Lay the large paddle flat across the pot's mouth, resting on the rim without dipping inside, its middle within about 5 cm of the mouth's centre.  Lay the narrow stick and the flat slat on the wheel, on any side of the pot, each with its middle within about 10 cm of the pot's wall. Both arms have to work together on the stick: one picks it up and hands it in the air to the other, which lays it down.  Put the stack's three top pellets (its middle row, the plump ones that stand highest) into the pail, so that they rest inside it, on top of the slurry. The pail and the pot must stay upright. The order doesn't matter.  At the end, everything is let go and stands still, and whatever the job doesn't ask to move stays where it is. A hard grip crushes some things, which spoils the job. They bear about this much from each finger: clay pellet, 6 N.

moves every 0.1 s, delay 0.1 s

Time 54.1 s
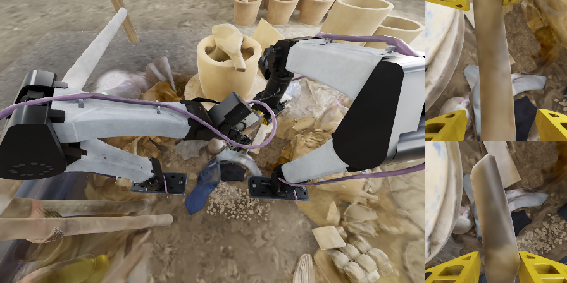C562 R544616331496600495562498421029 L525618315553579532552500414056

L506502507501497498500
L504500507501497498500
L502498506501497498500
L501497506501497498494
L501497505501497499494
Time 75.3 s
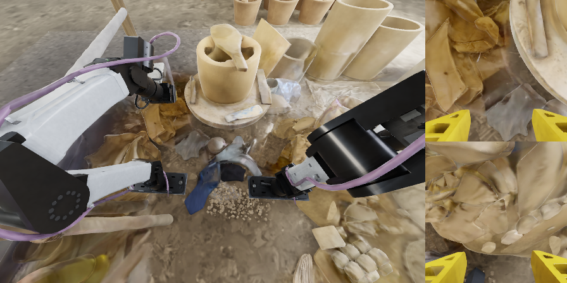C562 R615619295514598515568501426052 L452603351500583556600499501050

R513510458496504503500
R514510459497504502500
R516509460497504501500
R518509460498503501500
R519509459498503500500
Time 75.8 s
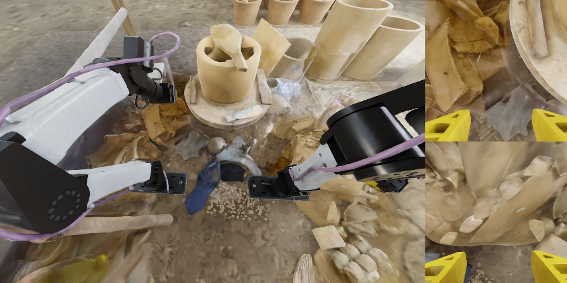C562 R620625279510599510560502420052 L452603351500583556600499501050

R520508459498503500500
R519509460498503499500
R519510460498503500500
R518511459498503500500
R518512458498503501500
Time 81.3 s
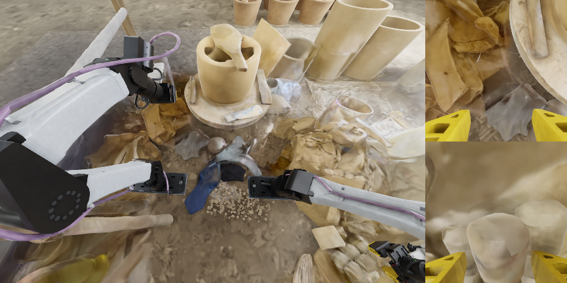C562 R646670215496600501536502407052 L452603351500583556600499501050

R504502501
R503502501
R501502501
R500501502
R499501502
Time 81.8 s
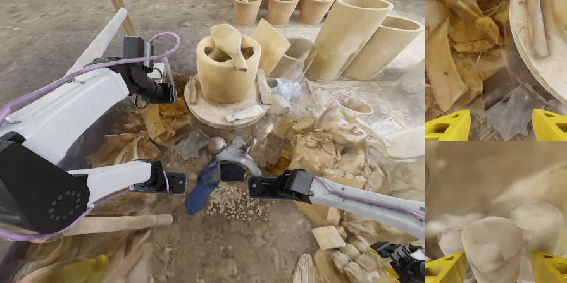C562 R648671214498600500537500407052 L452603351500583556600499501050

R499501502
R498501502
R498501502
R498501502
R499501502
R499501502
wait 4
R500500500500500500494
R500500500500500500494
R500500500500500500489
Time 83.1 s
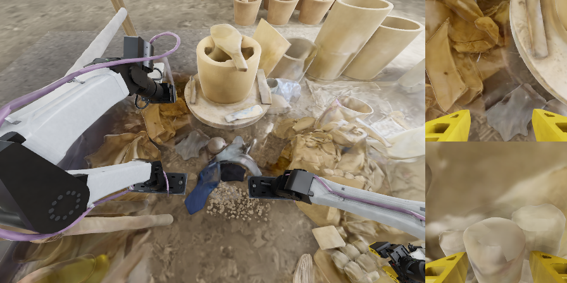C562 R647671215498600500537501407048 L452603351500583556600499501050

R500500500500500500492
R500500499499500500495
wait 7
R499487500
R499475500
R500462501
R500449502
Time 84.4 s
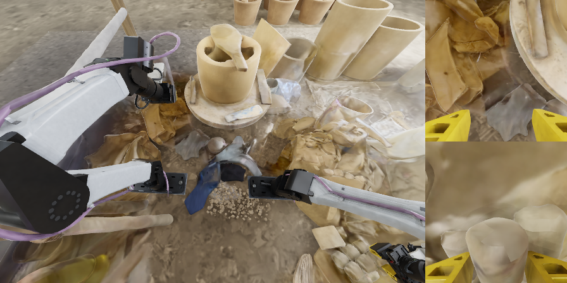C562 R647671215497600501536502407039 L452603351500583556600499501050

R502438507500499498500
R504433511500499496500
R503437520500498494500
R500444528502498494500
R497453536503498495500
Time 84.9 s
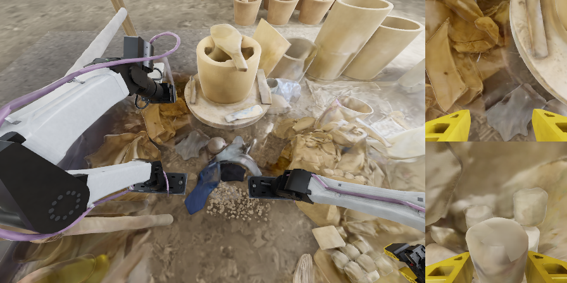C562 R646655218498600499538500407039 L452603351500583556600499501050

R499457539504498494500
R500458540504498492500
R501457540504498491500
R502456538504498491500
R503457538504498491500
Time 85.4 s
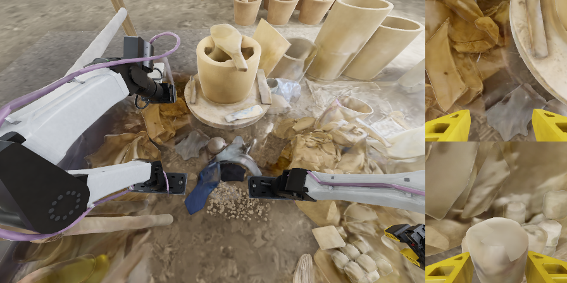C562 R643644232502600501542501409039 L452603351500583556600499501050

R502458539505498491500
R500460541505498491500
R499460541505498491500
R499459541505498491500
R499459540505498492500
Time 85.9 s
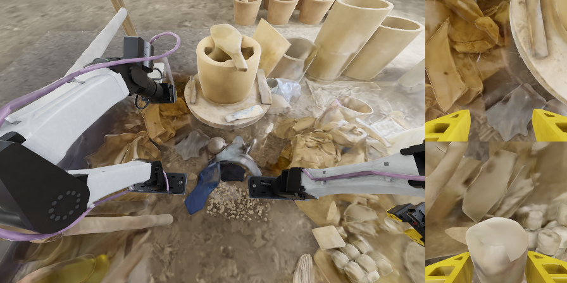C562 R643634246509600504546500411039 L452603351500583556600499501050

R499460540506499492500
R498462541506499492500
R497463542506499492500
R497464543506498492500
R498464543506498492500
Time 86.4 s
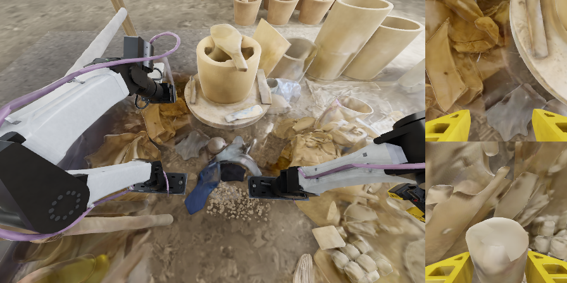C562 R642624261514599507549499413039 L452603351500583556600499501050

R499466544506498492500
R499467546506499493500
R499468546506499493500
R500469547507499493500
R502468546507499492500
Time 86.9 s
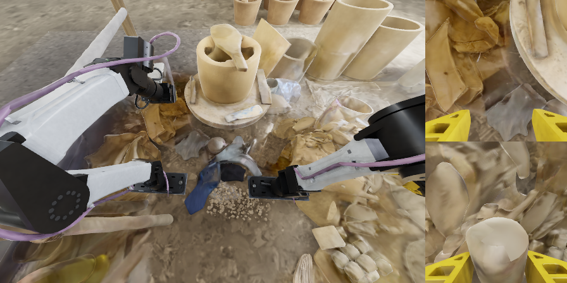C562 R640617277518598511554499416039 L452603351500583556600499501050

R504468546507500491500
R507467547506499491500
R510466548506500490500
R514465547506500489500
R515469546506500489500
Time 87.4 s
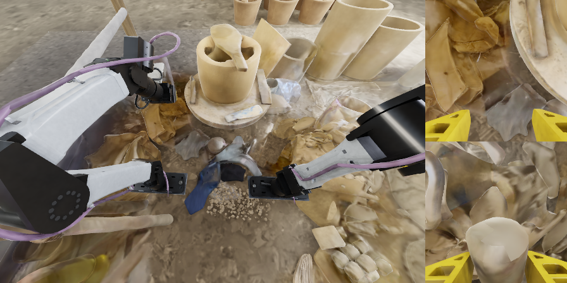C562 R639613296520597515558501418039 L452603351500583556600499501050

R517473545506500490500
R519476545505500490500
R521480547505500491500
R521481548505500491500
R522481548506500491500
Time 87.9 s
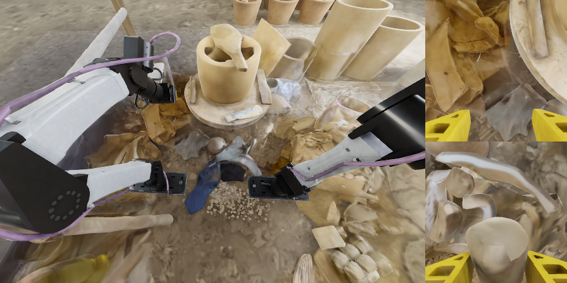C562 R641611313523596519561501421039 L452603351500583556600499501050

R522481548506500490500
R523481549506500490500
R523482549506500490500
R523482550507500490500
R523481549507500491500
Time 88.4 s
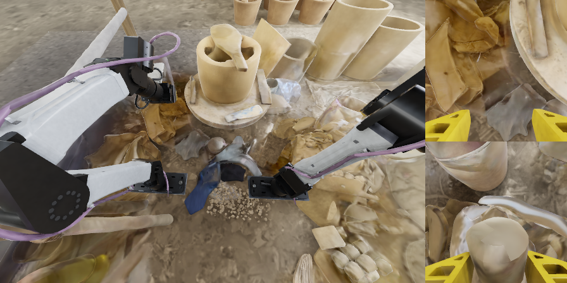C562 R644612331525594521564500423039 L452603351500583556600499501050

R522480546507500491500
R520479537506500491500
R517480531506500492500
R516480527506500492500
R516480526506500493500
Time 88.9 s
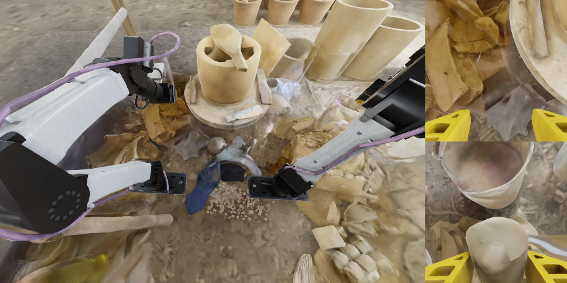C562 R647613344527593524566500425039 L452603351500583556600499501050

R514480524506500493500
R513480522505500493500
R512480519505500493500
R512480518505500493500
R512480518505500494500
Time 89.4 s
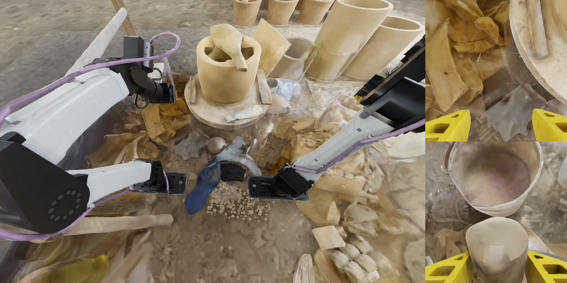C562 R649613350528593524566500425039 L452603351500583556600499501050

R512480518505500494500
R511480516505500494500
R509481512505500495500
R509481510505500495500
R509481509505500495500
